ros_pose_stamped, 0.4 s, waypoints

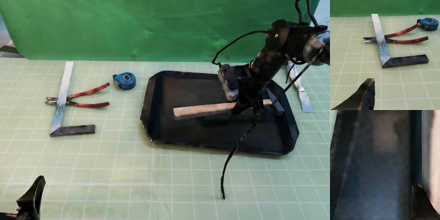R 434 -164 74, 5 23 -97, 98 19 9, 23. L 181 292 144, 97 -4 -25, -5 -100 -4, 100. Camera 13 24 528, 66 0 -75, 2 -100 2
right_pose: {position: {x: 0.4336, y: -0.1643, z: 0.0737}, orientation: {x: -0.629, y: -0.769, z: -0.104, w: 0.052}}
right_gripper: {position: 0.0230}
left_pose: {position: {x: 0.1807, y: 0.2922, z: 0.1436}, orientation: {x: 0.791, y: -0.031, z: 0.611, w: 0.000}}
left_gripper: {position: 0.0998}

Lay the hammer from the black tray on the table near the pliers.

right_pose: {position: {x: 0.4335, y: -0.1624, z: 0.0785}, orientation: {x: -0.628, y: -0.769, z: -0.107, w: 0.048}}
right_gripper: {position: 0.0000}
